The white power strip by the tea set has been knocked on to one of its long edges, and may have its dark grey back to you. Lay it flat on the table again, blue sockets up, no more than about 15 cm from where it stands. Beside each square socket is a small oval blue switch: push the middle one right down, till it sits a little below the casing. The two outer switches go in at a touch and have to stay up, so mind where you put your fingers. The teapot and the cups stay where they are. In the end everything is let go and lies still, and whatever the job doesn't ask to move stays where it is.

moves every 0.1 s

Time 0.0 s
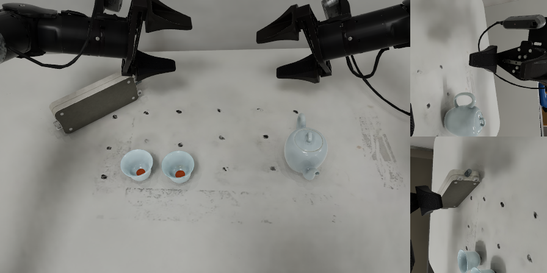C555 R519603361416550518553584512100 L480596362593532519536408482100

L496500500503501503500
L493499500505501505500
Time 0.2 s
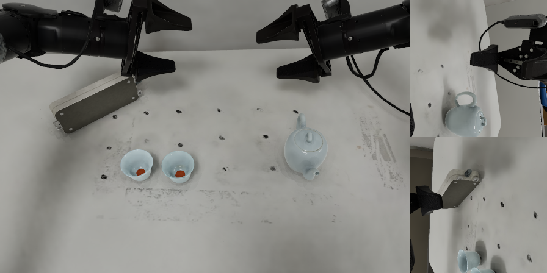C555 R519603361416550518553584512100 L480597362592534519537409482100

L485499500510503510495
L478497501514504514495
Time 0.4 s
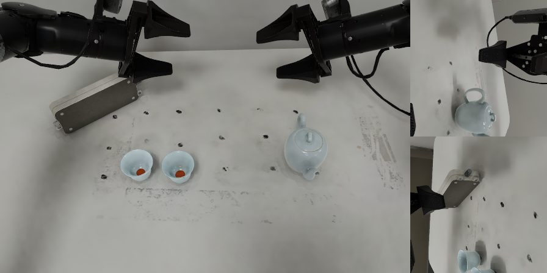C555 R519603361416550518553584512100 L478598361591538518541412478097

L471495503517505518494
L468494504519505519500
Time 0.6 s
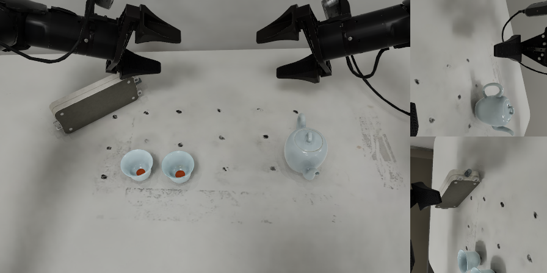C555 R519603361416550518553584512100 L473598362587545519549418470094

L466496504519505520494
L465499505518505520500
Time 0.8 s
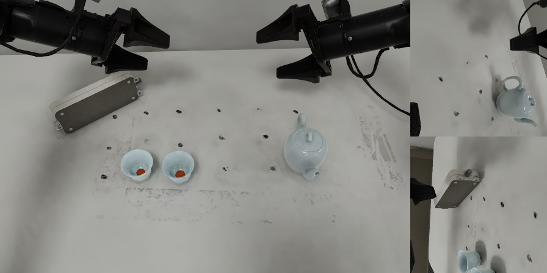C555 R519603361416550518553584512100 L467598362583553520556427461090

L463502506516505521494
L460504506515506521500
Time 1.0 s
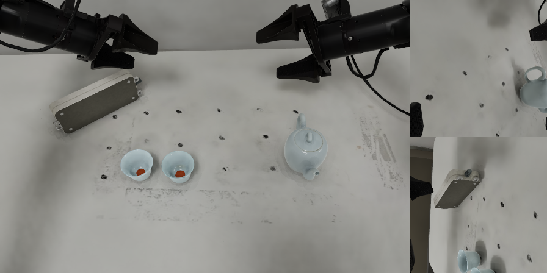C555 R519603361416550518553584512100 L461600363577560521562437454087

L458506507514506522494
L457507507514506521500
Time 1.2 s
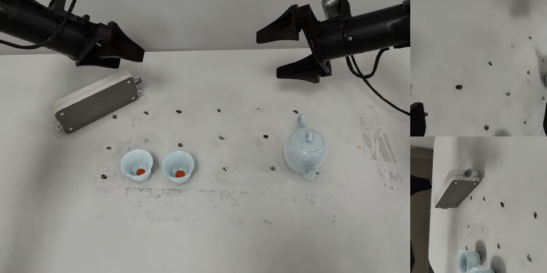C555 R519603361416550518553584512100 L455601364570567522567447448083

L469503505510504515500
L472501505509504513495
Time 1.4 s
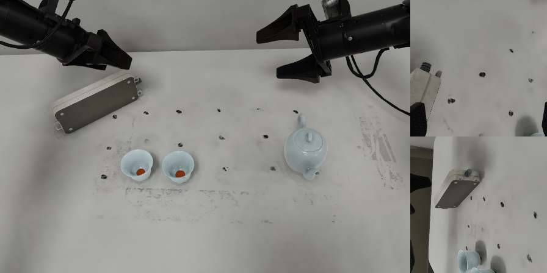C555 R519603361416550518553584512100 L449603364565572523569455444081

L475501505507503512500
L475500505507503512500
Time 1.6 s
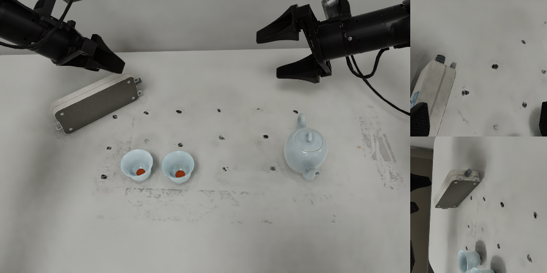C555 R519603361416550518553584512100 L446605364561576523571461441078

L477499505507503511500
L483497505506502508500
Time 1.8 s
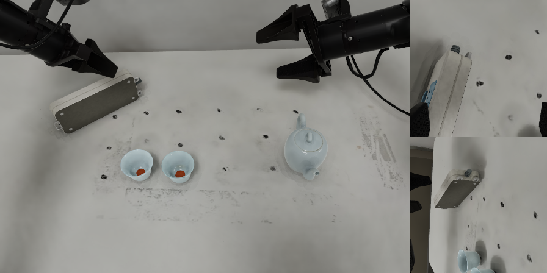C555 R519603361416550518553584512100 L443606364557579523572466439078

L486495505505502506500
L488494505505501505500
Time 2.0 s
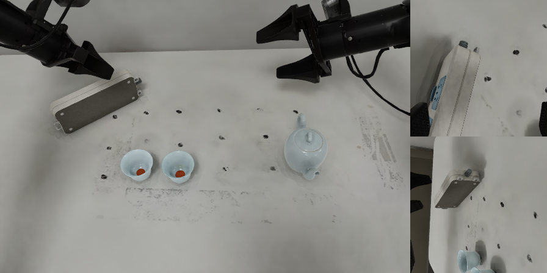C555 R519603361416550518553584512100 L441606365555580523572469438078

L489494505505501504500
L489496504504501504500
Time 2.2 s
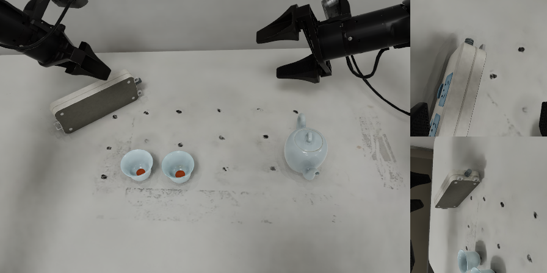C555 R519603361416550518553584512100 L439606365554581524572471437078

L489496504504501504500
L489497504503501505500
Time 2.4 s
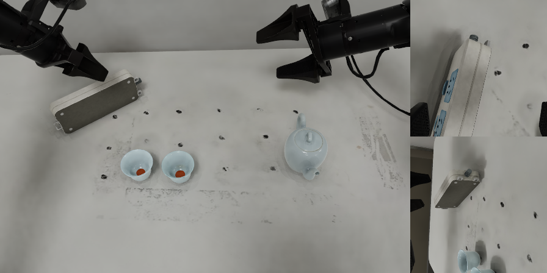C555 R519603361416550518553584512100 L438607365552582524572472436078

L491496504503501504500
L494495504503500503500
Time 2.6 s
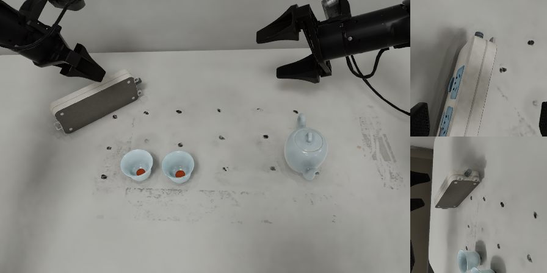C555 R519603361416550518553584512100 L437607365551583524572474436078

L496495504
L497495503
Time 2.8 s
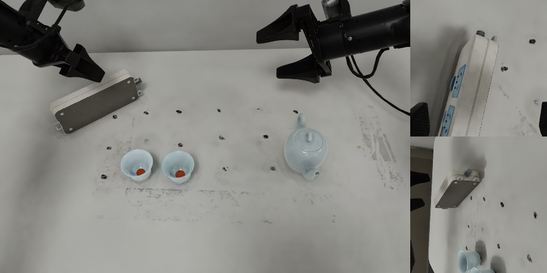C555 R519603361416550518553584512100 L437607365550583524572475436078

L498494503
L498494504
L498495503
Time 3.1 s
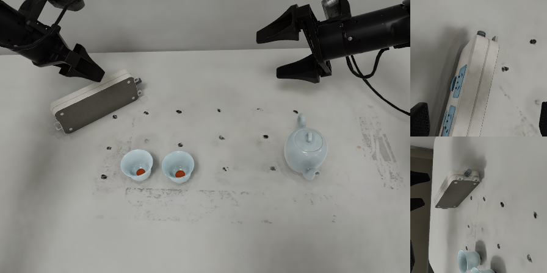C555 R519603361416550518553584512100 L436607366550583525572475436078

L499495503
L499496502
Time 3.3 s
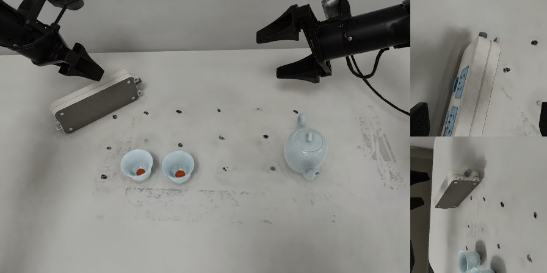C555 R519603361416550518553584512100 L436607366550583525573476436078

L500497501
L500498500
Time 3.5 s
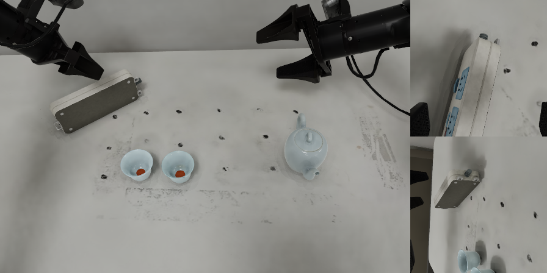C555 R519603361416550518553584512100 L436606366550583526573476435078

hold
hold
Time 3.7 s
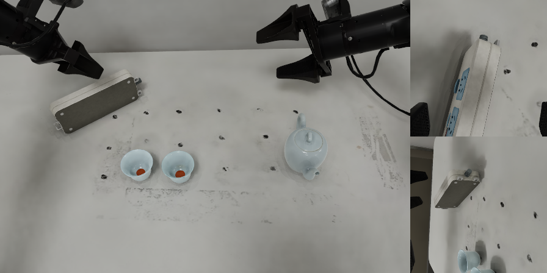C555 R519603361416550518553584512100 L436606366550583526573477435078

hold
hold
L498505498500502502500
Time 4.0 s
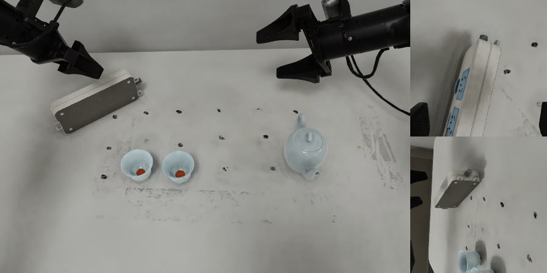C555 R519603361416550518553584512100 L436606366550583526572477435078

L497510496501504505500
L496517494502508510500
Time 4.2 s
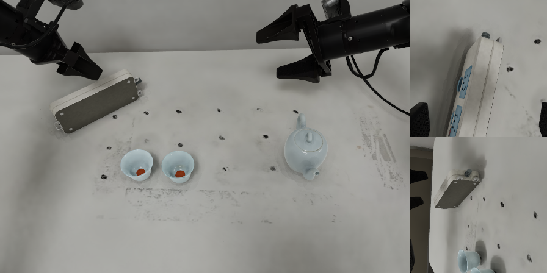C555 R519603361416550518553584512100 L435606366548584526572480433078

L496522493502511515500
L497525493502513518494
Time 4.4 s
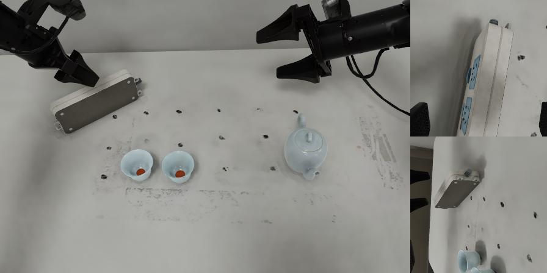C555 R519603361416550518553584512100 L434609366542587526569488429077

L500526493501515519494
L502526494501513516484
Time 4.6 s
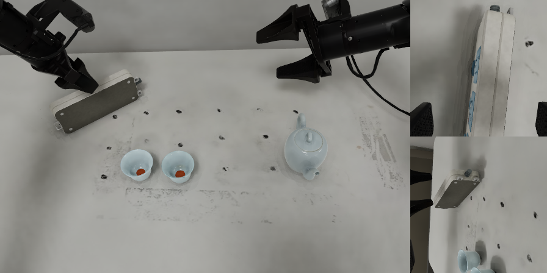C555 R519603361416550518553584512100 L434611365535590525564496423070

L503526496500510513487
L503525497499507510494
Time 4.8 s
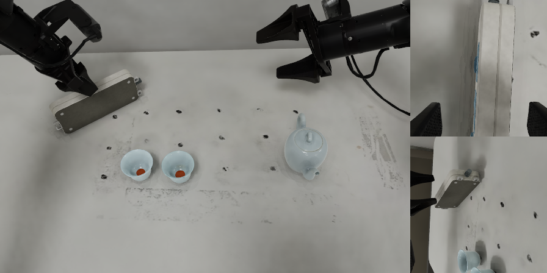C555 R519603361416550518553584512100 L434613365530592525560502420061

L503524496498506507500
L503522496498505506500
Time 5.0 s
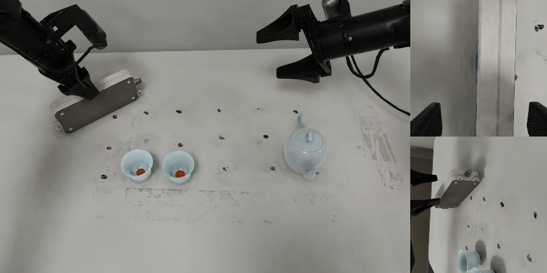C555 R519603361416550518553584512100 L435615366527593524557505418061

L503520496498503503493
L504520496497502502493
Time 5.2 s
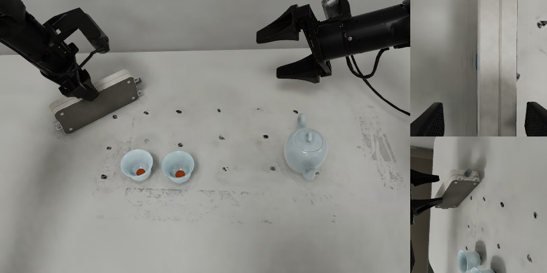C555 R519603361416550518553584512100 L435616366526594524556506417056

L504520496497501501500
L504519496497501501500
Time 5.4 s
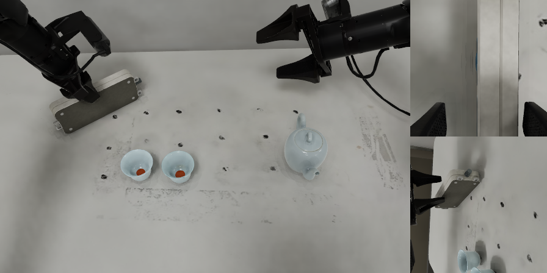C555 R519603361416550518553584512100 L435617366525594524556506417054

L504516496
L504513496
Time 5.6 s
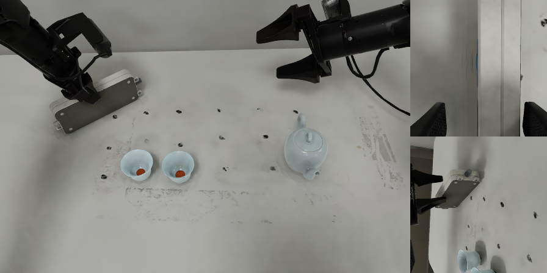C555 R519603361416550518553584512100 L435618366525594524556506417054

L504512495497500500500
L504512495497500500500
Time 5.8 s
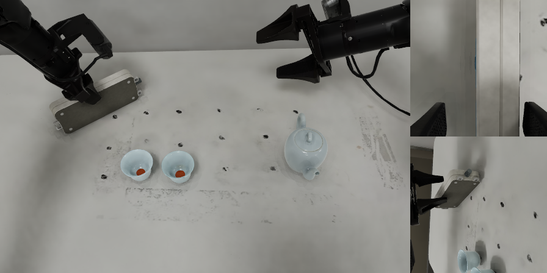C555 R519603361416550518553584512100 L435619366525594523556506417054

L503510496
L502507497
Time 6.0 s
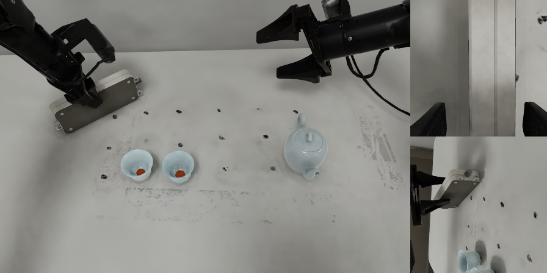C555 R519603361416550518553584512100 L436621365525594522555505417054

L501503499
hold
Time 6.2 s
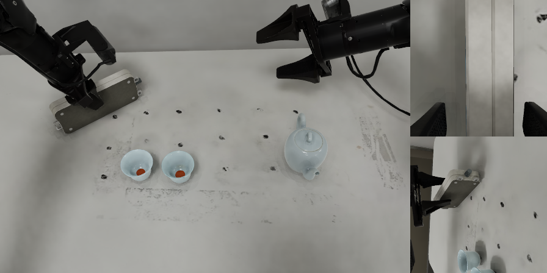C555 R519603361416550518553584512100 L436621365525594522555504417054

hold
hold
L500499500500500500460
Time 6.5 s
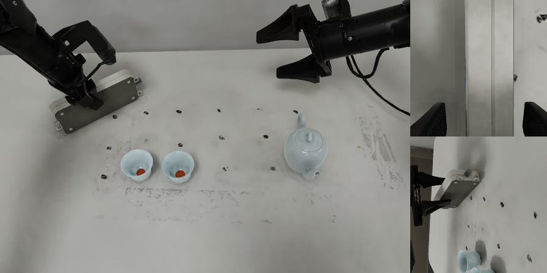C555 R519603361416550518553584512100 L436621365525594522555504417047

L500499500500500500460
L500499500500500500461
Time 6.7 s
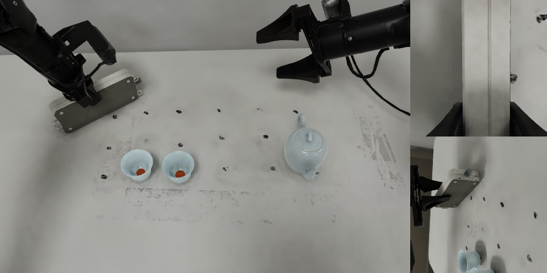C555 R519603361416550518553584512100 L436621365525594522555504417028

L499500500500500500473
L500499500500500500473
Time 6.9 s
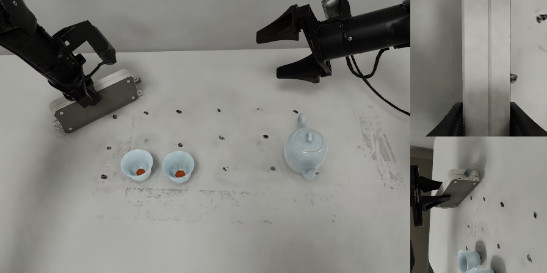C555 R519603361416550518553584512100 L436621365525594521555504417028

L500499500500500500473
L499495502
L498490503500498500490
L496487508502492501490
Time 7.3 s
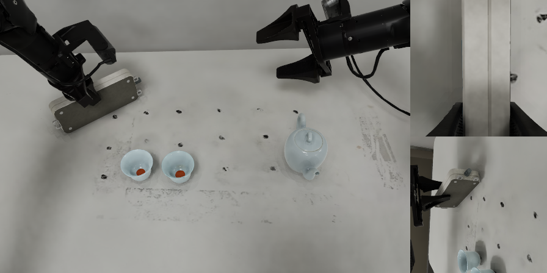C555 R519603361416550518553584512100 L436621365525595521556504417028

L494484514504486502490
L495485518508483505490
